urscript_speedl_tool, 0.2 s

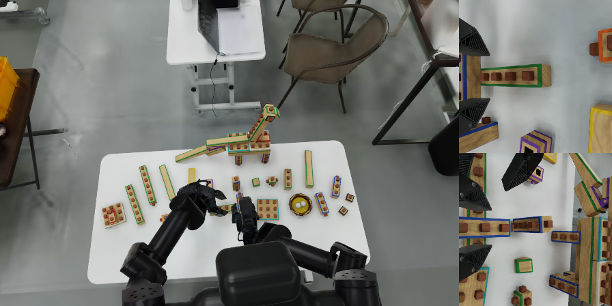R 35 1371 434, -10 71 70, 99 0 14, 46. L -41 1388 440, 50 86 7, -13 0 99, 57. Camera 1464, -1 89 45, 100 1 0

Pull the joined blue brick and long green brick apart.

speedl(in_tool([-0.002, -0.001, 0.028, 0.00, 0.00, 0.00]), a=5) # right
rq_move(139) # right
speedl(in_tool([0.000, -0.002, 0.000, 0.00, 0.00, 0.00]), a=5) # left
rq_move(113) # left
